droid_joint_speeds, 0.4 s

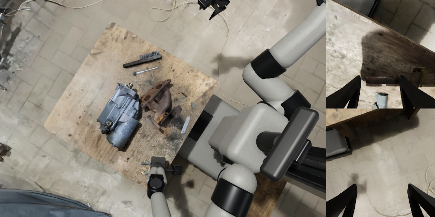R joints 0 131 -11 -115 55 -14 -55, 372 -392 181, 11 41 -90, 96 -27 0, 61. L joints -72 88 -114 -117 -55 -15 -33, 164 306 17, 0 0 -100, -50 87 -1, 47. Camera 258 120 1021, 4 -6 -100, -83 -56 0

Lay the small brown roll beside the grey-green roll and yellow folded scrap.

[0.00, 0.00, 0.00, 0.00, 0.00, 0.00, 0.00, 0.31, -0.22, 0.22, 0.03, -0.12, 0.04, -0.27, -0.11, 0.46]
